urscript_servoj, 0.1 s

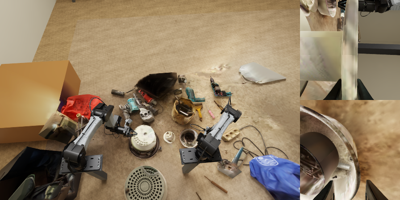R joints -46 191 81 17 -16 -11, 197 -447 80, 15 23 -96, -55 -79 -27, 35. L joints -18 198 103 14 83 -9, 255 50 191, -29 -95 -12, -4 -12 99, 15. Camera -198 -37 1412, 52 -3 -85, -7 -100 -1
servoj([-0.7992, 3.3337, 1.4089, 0.2973, -0.2737, -0.1929]) # right
rq_move(164) # right
servoj([-0.3189, 3.4592, 1.7986, 0.2464, 1.4435, -0.1533]) # left
rq_move(215) # left

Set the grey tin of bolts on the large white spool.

servoj([-0.8049, 3.4615, 1.5569, 0.2773, -0.2720, -0.1937]) # right
rq_move(167) # right
servoj([-0.3274, 3.5181, 1.8602, 0.2465, 1.4404, -0.1586]) # left
rq_move(255) # left
